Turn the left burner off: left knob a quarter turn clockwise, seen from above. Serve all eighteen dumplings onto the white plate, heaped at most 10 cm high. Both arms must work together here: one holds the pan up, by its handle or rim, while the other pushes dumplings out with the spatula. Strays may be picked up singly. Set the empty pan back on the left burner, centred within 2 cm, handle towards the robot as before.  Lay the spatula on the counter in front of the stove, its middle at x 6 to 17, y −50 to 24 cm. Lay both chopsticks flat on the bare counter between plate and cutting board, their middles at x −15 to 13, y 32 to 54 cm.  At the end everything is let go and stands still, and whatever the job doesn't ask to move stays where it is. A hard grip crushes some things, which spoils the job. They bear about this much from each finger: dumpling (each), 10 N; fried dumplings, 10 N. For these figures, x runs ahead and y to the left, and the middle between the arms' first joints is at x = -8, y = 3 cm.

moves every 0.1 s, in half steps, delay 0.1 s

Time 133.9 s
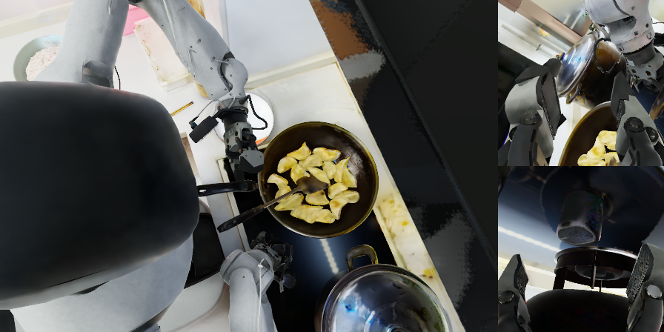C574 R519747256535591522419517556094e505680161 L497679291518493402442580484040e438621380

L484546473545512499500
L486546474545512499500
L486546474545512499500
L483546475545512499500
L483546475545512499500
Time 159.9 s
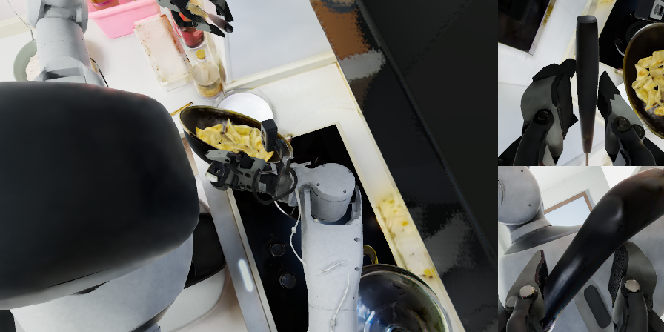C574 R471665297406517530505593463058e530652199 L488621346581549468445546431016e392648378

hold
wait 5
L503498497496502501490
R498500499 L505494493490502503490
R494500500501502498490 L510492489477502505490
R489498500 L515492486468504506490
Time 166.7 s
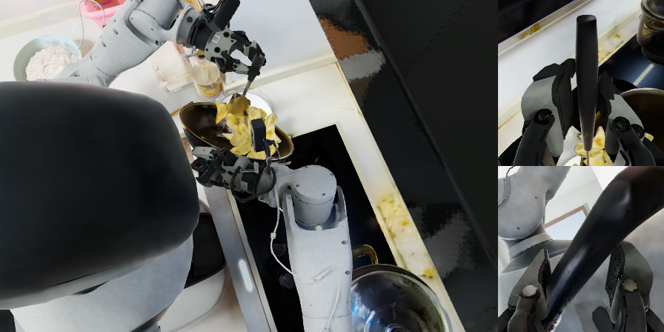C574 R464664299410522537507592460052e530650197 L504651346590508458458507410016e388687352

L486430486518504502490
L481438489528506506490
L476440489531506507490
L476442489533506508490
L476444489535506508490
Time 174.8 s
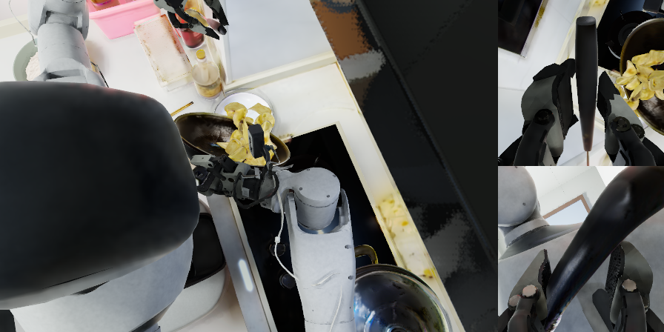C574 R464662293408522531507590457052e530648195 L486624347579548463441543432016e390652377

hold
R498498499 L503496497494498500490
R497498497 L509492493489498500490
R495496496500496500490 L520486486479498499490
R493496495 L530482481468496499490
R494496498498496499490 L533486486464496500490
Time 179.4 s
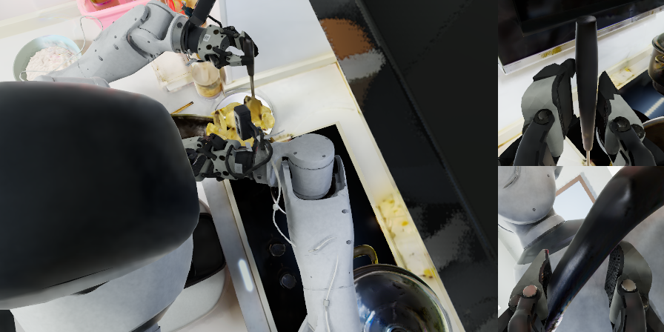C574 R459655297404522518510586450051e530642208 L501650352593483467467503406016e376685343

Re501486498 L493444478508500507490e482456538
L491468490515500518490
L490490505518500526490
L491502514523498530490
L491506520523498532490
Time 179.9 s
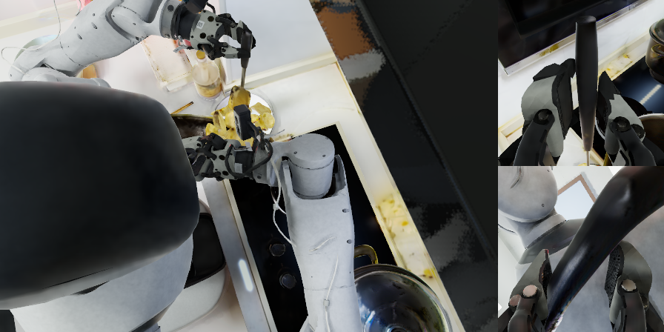C574 R459655297404522518510586449051e530641208 L499642350594500466466507406016e373673353

L491506520523498532490
L493506521523498532490
L493508521524498534490
L493508521524498534490e536464547
L493504521523498532490e545472546
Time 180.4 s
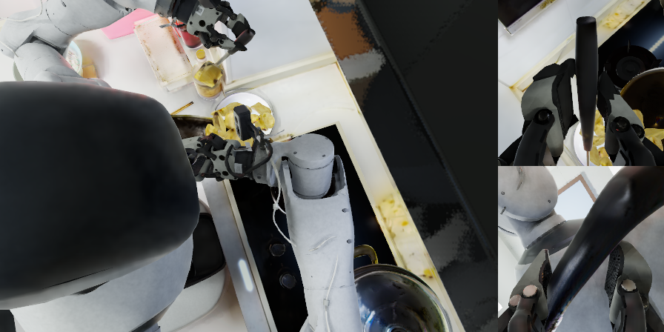C574 R459655297404522518510586449051e530640208 L496645355589535471464515408016e375659365

L493498519521498529490
L493500519523498530490
L493502519523498530490
L495504513515500522490e535466527
L497502508510500514490e527484518
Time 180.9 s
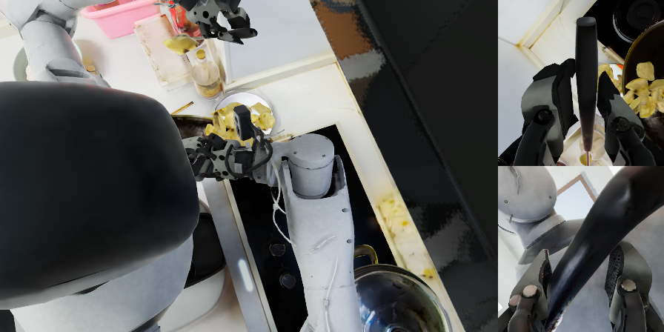C574 R459655297404522518510586449051e530640208 L494646360576563482461522411016e384649375

L501498503504500506490
hold
hold
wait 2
R501500496 L499494496497500497490
R502500494 L499488491491500495490
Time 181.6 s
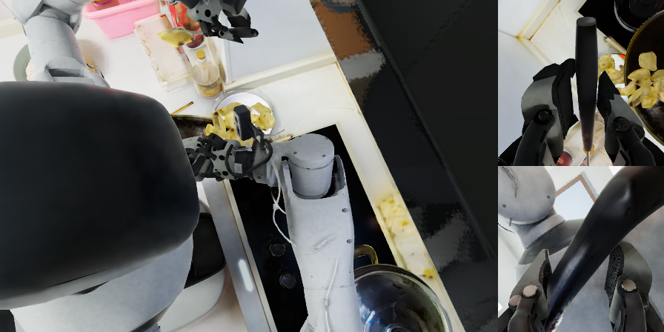C574 R459655297404522518510586449051e530640208 L494646360573566484460523412016e387647377

R504502489 L502476482481500487490
R505504485503500499500 L504466478474500482490
R508504484 L500468481471498479490
R510504484 L501470485469498478490
R512506485503500499500 L499478491469498478490
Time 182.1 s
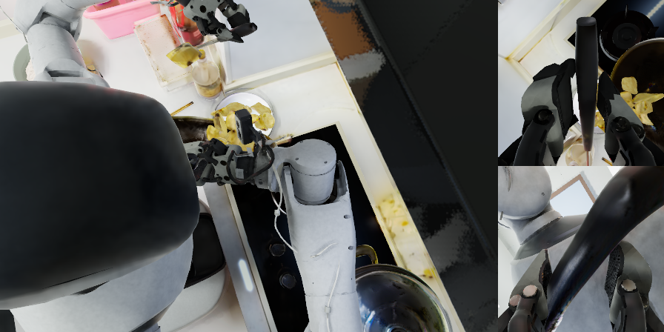C574 R460655295404522518510586450051e530640206 L494639356581552472462511408016e385653374

R511506487 L497484497469496478490e492566469
R510506489 L494492500469494478490e491576461
R510508491502500501500 L493496502468494478490
R510508491 L489506507469494478490
R511510493 L488514509470492477490
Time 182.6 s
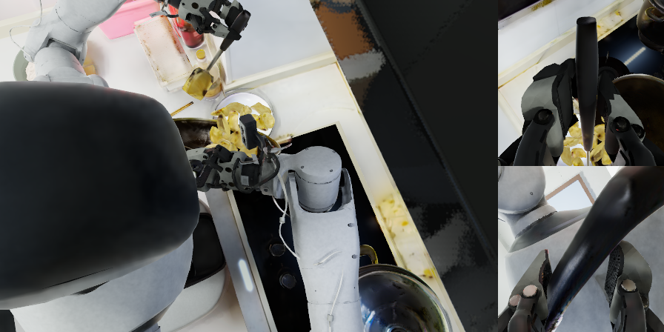C574 R462656292404521519510587452051e530641203 L493637355590526465466492406016e382669364

R511510493 L488524510469490478490
R513510494503500499500 L485532512471492479490
R514510497 L481540510471490479490
R515510499 L479546512469488478490
R515510499 L479550505471488481490e501558384
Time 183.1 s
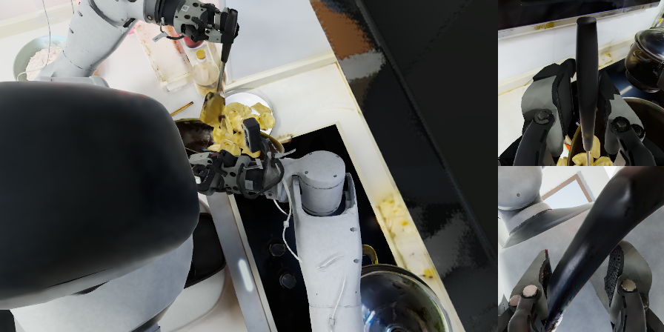C574 R464658291404522519511588454051e530641201 L490644358595499470470475408016e378686343

R515510499 L478552501474488484490e506548383
R513508500 L481546482483492488490
R510506501 L483544471490496492490
R508504501 L489538466499500497490
R506504502e500488500 L494534468504500501490
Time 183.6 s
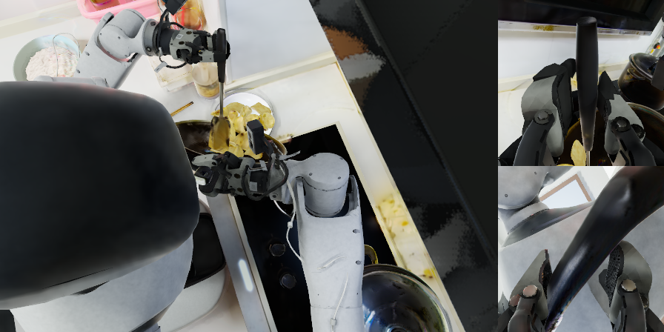C574 R466659290404522519511588453051e530641201 L485656355596485477473465410016e378695319

R504504501e500488500 L505526468512502502490
R504502501 L515522469517504500490
R504500501 L522514469522508499490
R504498501 L526512469523510500490
R503496499 L530510468525510502490
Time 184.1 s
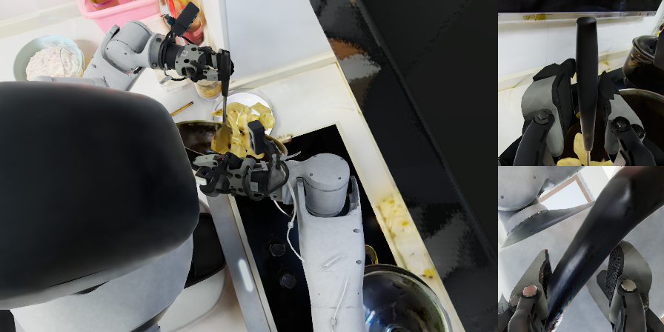C574 R466660291404522519511588453051e530640201 L488662348595489472470477407016e381697314

R501496498 L532508469525512502490
R498494495497498501500 L531506479521512501490
R498492495 L531506490516510502490
R498492495 L527502501513506500490
R499494497 L524500511511506500490
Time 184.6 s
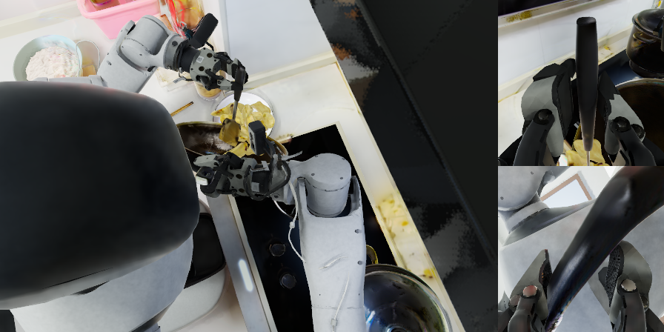C574 R466659290404522519510587452051e530640201 L496664343592497462462492408016e387699322

R497494497498500499500 L523498519510504501490e512496549
R497496497 L524496523510500501490e512492551
R496494494 L524496528508498503490
R496494494497500501500 L525496532508498503490
R495494496 L520484522506498502490
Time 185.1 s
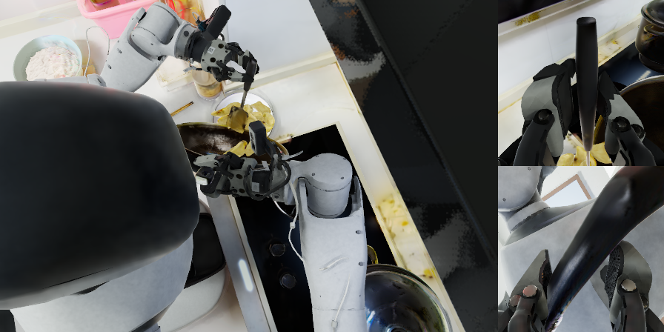C574 R466658290404522519510587451051e530639200 L502663348592501461461499408016e391699333

R497498497e500484500 L513470511
Re500484500 L502450488
R499504497 L495438473e489480536
R499506497 L490434469508500503490e489472547
R499504497 L487438472511500506490
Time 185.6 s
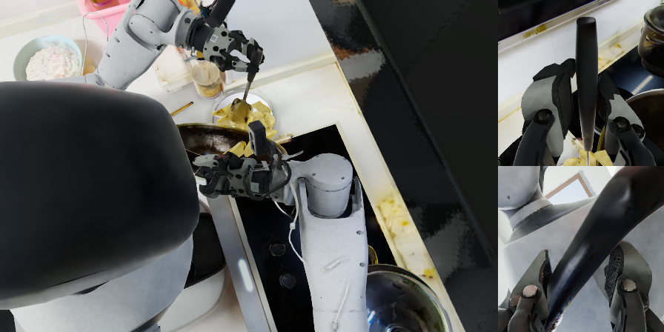C574 R466657289404521519510587451051e530637200 L503653348592503462462499407016e392695343

R498504499 L485442488520504509490
L484450503527506514490
L484456515532504518490
L482458519534504518490
L484458520534504517490
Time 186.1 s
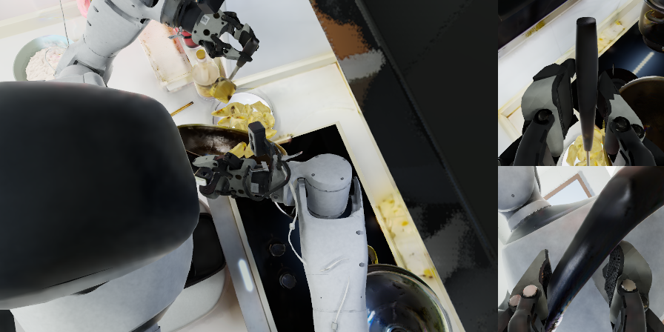C574 R466657289404522519510586451051e530637200 L499640347589522461458512410016e392681362

L487462519531502515490
L492472512519500511490e488424538
L494478511516502508490e484432526
L494486511516502510490
L494486511514502509490
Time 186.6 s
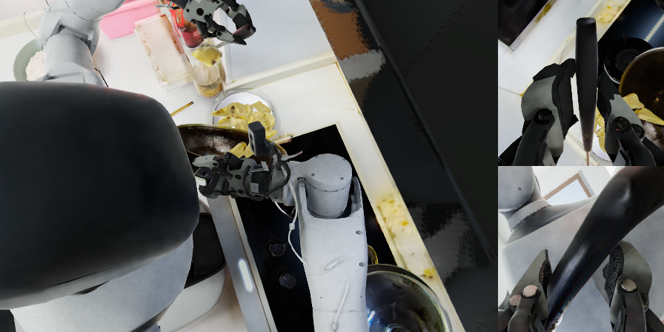C574 R466657289404522519510586451051e530637200 L497633350585540465454525415016e391662374

L495488507511500506490
L495488507509500505490
L497490503505502504490e490470505
L497490503508502503490e490468505
L496494505509500505490
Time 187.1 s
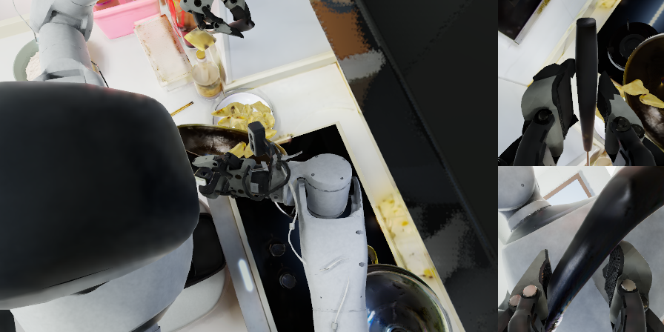C574 R466657289404522519510586451051e530637200 L495630352582547468451529418016e391653377

Re499488502 L496492505509500505490
Re499488502 L499494504
hold
hold
hold
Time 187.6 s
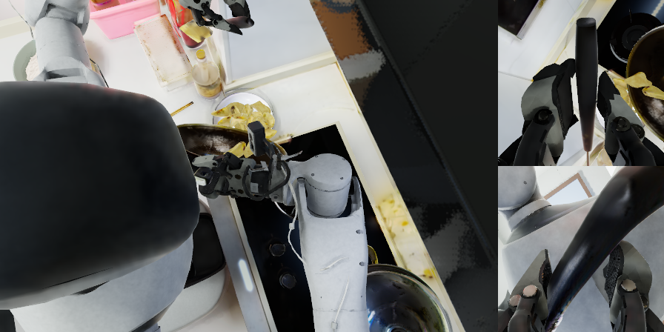C574 R466657289404522519510586451051e530636200 L495629353581551470450531419016e391649378

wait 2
R499500497 L501500496494500498490
L503500492489500496490
R497498497500498500500 L507500487479498494490
R497498497 L510502484473498492490
R497498497 L511508487468498489490
R497500497500498500500 L512512491466496488490
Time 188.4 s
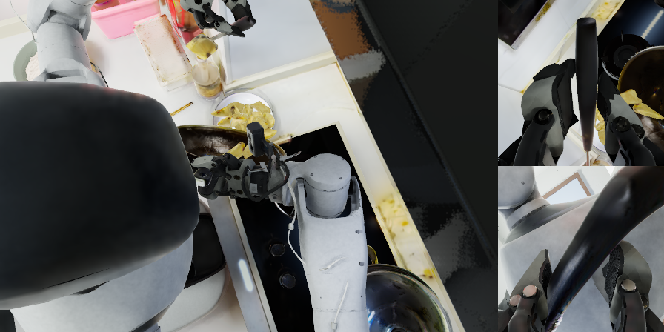C574 R465657289404522518511586451051e530635200 L496628350584541464453521415016e390654376

R495500496 L510520497465494490490
R494500498500496500500 L509522499466494488490
R496502501 L508530503466492488490
R497502501 L505536504464492487490
R501504504500498500500 L502542505464490487490
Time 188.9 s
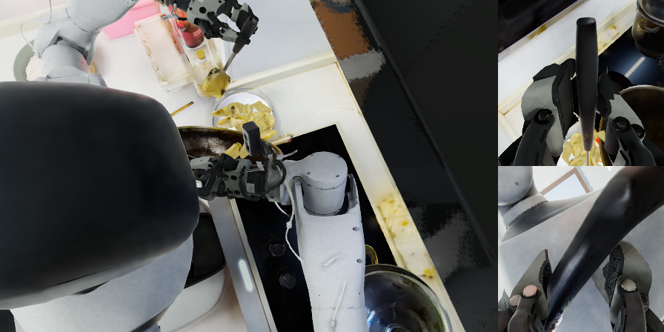C574 R464657288404522515512586451051e530635201 L499633350590519460459500409016e386670366

R501504504 L500548506465490485490
R501504504 L496554505467488486490
R501504504 L495560507467488486490
R501504504500498500500 L493562502469488487490
R501504504 L492564499471488487490
